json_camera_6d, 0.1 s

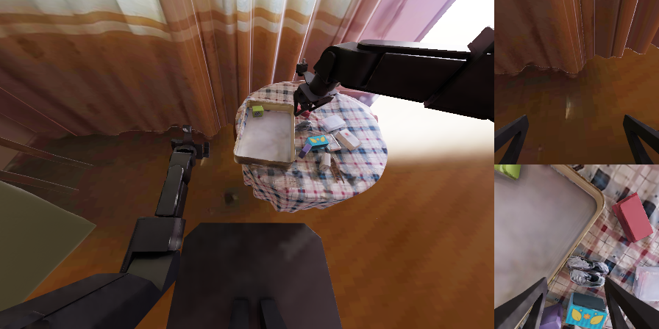R 198 -189 485, -10 35 93, 90 -37 23, 59. L -239 -97 631, -8 -49 87, 99 6 13, 99. Base. Camera 418, 0 -50 -87
{"right": {"position": [0.198, -0.189, 0.485], "rotation": [-0.425, -0.863, 0.275, 0.900, -0.369, 0.233], "gripper": 0.059}, "left": {"position": [-0.239, -0.097, 0.631], "rotation": [0.115, -0.869, -0.482, 0.990, 0.059, 0.130], "gripper": 0.099}, "base": [0.000, 0.000, 0.000]}

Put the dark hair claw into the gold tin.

{"right": {"position": [0.201, -0.187, 0.485], "rotation": [-0.546, -0.804, 0.235, 0.828, -0.476, 0.295], "gripper": 0.061}, "left": {"position": [-0.239, -0.096, 0.631], "rotation": [0.115, -0.870, -0.480, 0.990, 0.059, 0.130], "gripper": 0.099}, "base": [0.000, 0.000, -0.001]}
